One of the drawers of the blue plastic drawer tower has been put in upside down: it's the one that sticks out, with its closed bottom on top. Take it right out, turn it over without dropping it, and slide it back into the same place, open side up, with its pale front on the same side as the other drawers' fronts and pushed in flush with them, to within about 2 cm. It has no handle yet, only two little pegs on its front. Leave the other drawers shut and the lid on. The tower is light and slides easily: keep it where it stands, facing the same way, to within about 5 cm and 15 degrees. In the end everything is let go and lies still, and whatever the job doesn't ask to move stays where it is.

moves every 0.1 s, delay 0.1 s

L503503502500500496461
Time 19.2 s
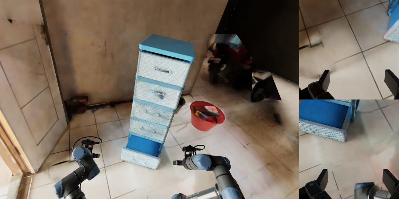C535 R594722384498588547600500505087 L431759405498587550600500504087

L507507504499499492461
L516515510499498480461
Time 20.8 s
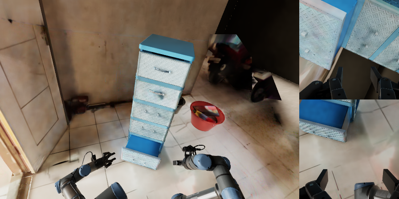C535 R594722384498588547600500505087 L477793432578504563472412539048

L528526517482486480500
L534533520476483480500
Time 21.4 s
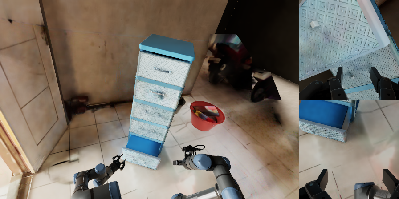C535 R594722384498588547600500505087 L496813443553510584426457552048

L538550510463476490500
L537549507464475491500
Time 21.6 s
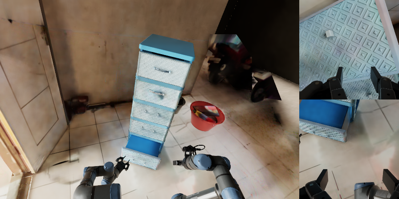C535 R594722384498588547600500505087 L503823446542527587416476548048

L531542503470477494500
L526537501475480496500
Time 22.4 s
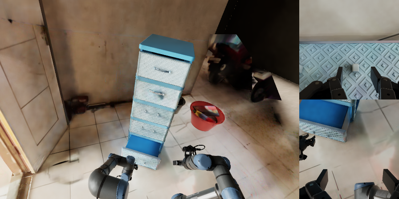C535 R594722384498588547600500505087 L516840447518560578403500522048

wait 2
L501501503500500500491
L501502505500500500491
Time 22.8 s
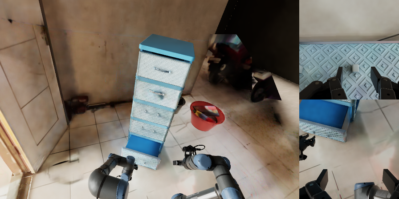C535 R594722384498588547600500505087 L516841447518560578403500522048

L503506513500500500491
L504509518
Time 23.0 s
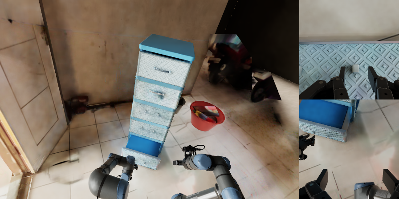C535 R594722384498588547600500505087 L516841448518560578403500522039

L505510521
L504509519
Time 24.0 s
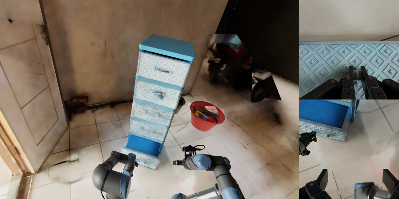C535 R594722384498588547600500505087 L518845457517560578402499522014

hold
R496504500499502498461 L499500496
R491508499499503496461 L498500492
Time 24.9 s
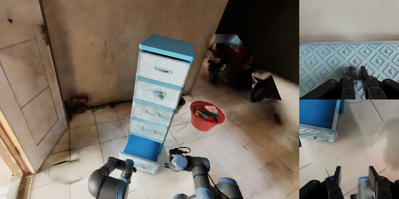C535 R582737383519590540598483490048 L514845439517560578402500522014

R478545492496507497500 L485494441499500500490
R479543489497506499500 L485493441
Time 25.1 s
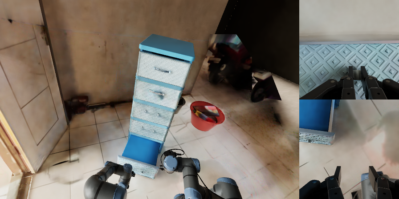C535 R578746382525590536597479485048 L512845429517561578402500522014

R480540484499503502500 L486490444
R479537481499502504500 L486488445
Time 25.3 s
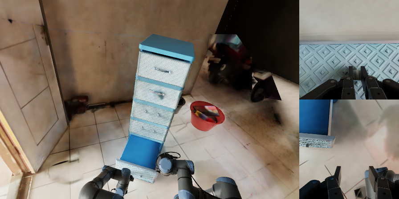C535 R574753380526590534596478482048 L509843418517561577402500522014

R478535479500500506500 L488481452499500500490
R477534478501500506500 L489476457
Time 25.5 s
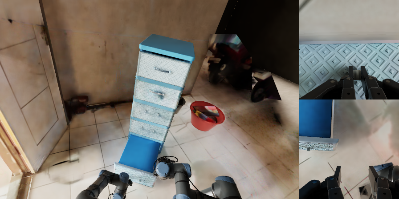C535 R571760377524591533596481482048 L507841408517562577402500522014

R475535477502499505500 L492468468498500500490
R474535477502500503500 L494463474498500500490
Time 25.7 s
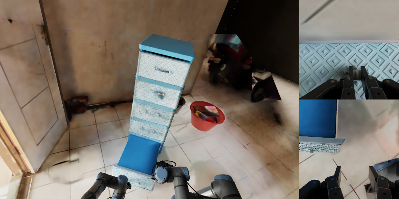C535 R566766372521592534597485482048 L505837401517563576402500522014

R472536479503500502500 L496457484497500501490
R472537480504500502500 L497454489497500501490
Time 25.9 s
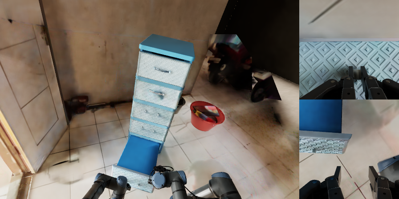C535 R562772368519592535597487482048 L504830396517564575402500522014

R472539483506500501500 L499452495497500501490
R473541485506500501500 L500451497497500501490
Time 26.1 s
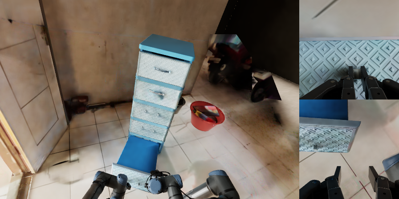C535 R557779365518591537598488481048 L504822394516566573402500522014

R474543491507500500500 L501448503497500501490
R475545495508499500500 L501446504496500501490
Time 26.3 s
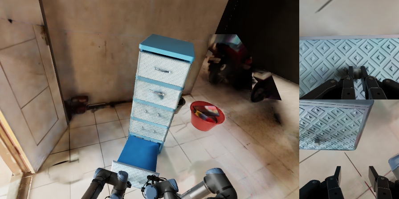C535 R552787362518590541598490481048 L504814394516568572402500522014

R478546503509500499500 L502443509497500500490
R481547509509500500500 L503441511497500500490
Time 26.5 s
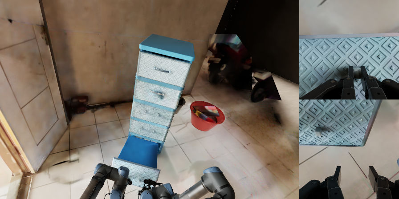C535 R548795361517587546598491481048 L504804395516570570402500522014

R485548518510500500500 L504441517
R487549523510499499500 L505441520
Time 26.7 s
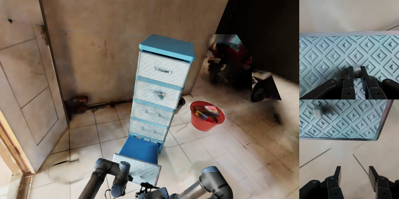C535 R544803363517585550598492480048 L505793397516571569402500522014

R490547532510500498500 L506444525
R493546538510500498500 L507445529
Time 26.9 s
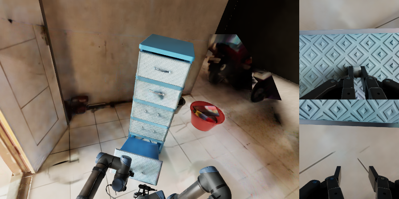C535 R542812367517581556598493480048 L505783401516571569402500522014

R498543547510500498500 L508450534
R501542551510500498500 L509454537
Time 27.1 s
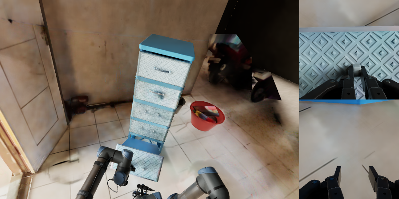C535 R541820375518577561598493480048 L507773406516571569402500522014

R506540557510501497500 L509463536
R509539560510501497500 L509469534
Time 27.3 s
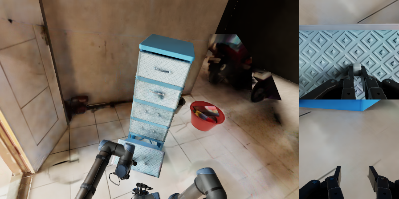C535 R541828384519573565598493479048 L508766413516571569402500522014

R516538562511500497500 L507478528
R520536563511499497500 L506482524
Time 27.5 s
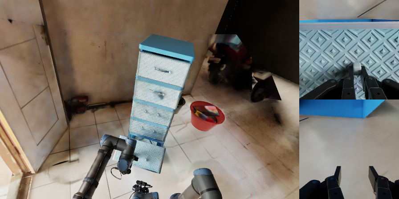C535 R542835395521569570597493478048 L509761418516571569402500522014

R528533560512499498500 L504489516
R532529558512498498500 L503492512
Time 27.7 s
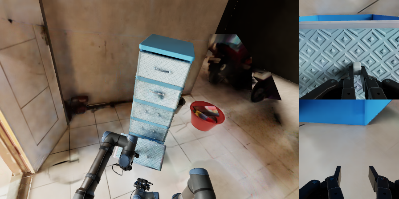C535 R545841406521563575597493479048 L510758422516571569402500522014

R540521549513498499500 L501496505
R544514543514497499500 L500497502
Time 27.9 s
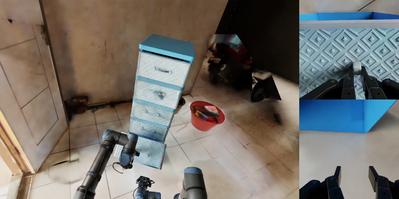C535 R551846416520557580598495479048 L511757424516571569402500522014

R547502531514498499500
R547496524513498499500
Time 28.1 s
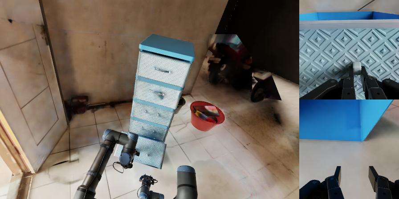C535 R559848424519550585598497480048 L511757424516571569402500522014

R537491514509499499500
R528493509506500499500
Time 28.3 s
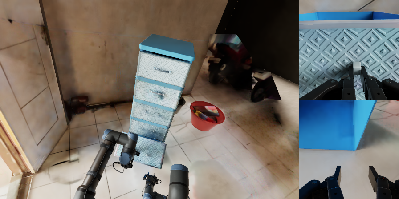C535 R567847428518543589598498481048 L511757424516571569402500522014

R513495503503500499500
R506498501
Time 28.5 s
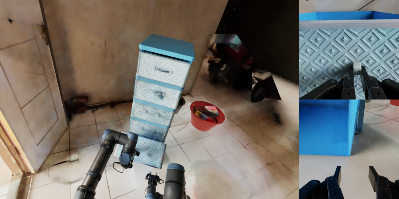C535 R571846429518540590598498481048 L511756424516571569402500522014

hold
hold
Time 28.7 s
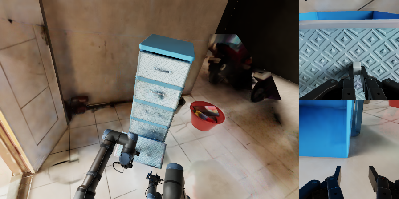C535 R572845430518539590598498481048 L511756424516571569402500522014

hold
R500494504502500500500 L501499503
R500488507504500500500 L502498505499500501490
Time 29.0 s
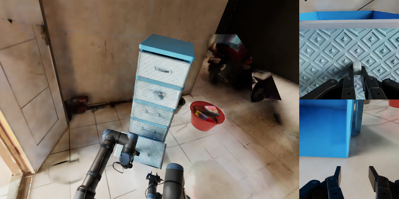C535 R572845430518539590598498481048 L511756424516571569402500522014

R500479515507499500500 L503497510497500501490
R500475520509498500500 L504496513496500501490
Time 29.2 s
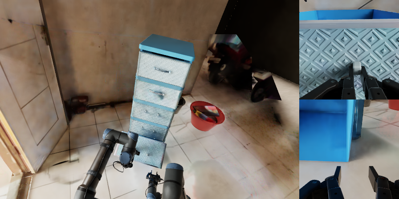C535 R571843431518536592598499482048 L511755426515571568402500522014

R501475526510498500500 L504495516495500501490
R502477528509499499500 L505495518495500501490
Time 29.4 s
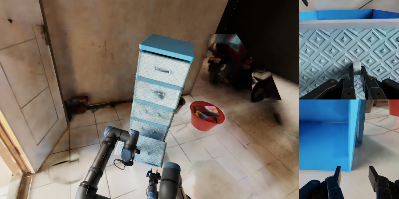C535 R571838435516531594599500483048 L512754428515573567402500522014

R503485528506500499493 L504496518495500502490
R504490527504500499493 L504497517496500501490
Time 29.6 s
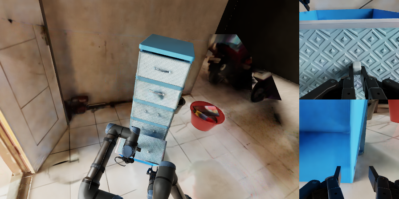C535 R571834440516526595599501484048 L512753431515575564402500522014

R504497522502499500494 L503498512497500501490
R504499518 L503499509497500501490
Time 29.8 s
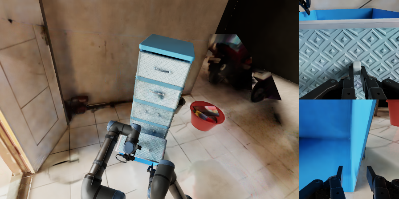C535 R572832445516523596599501484041 L513752434514577563402500522014

R502501512501500500460 L502500505
R502502509501501500460 L501501502
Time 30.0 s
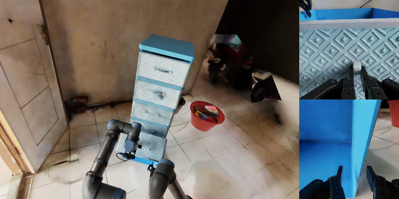C535 R572832448515523596599501485041 L513752436514577562402500522014

R501501504501500500460 L500502500
R502501502500500500474 L500502500
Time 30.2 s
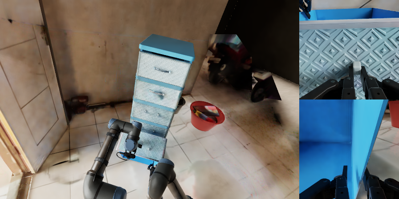C535 R572832449515522596599501484019 L513752436513578561402500522014

R500500500500500500488 L500502500
R499501500500500500493 L501502499
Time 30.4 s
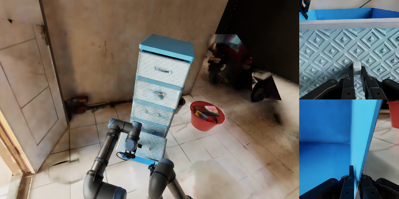C535 R573832449515522596599501484006 L513752436513578561402499522014

R499501500500500500493 L501502499
R499501500500500500493 L501502499
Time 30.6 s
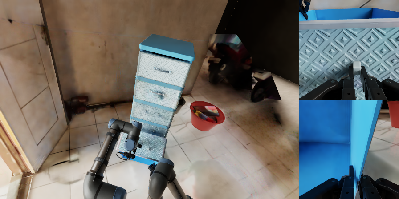C535 R573832449515522596599501484006 L513752436513578561402499522014

L501502499
L501502499
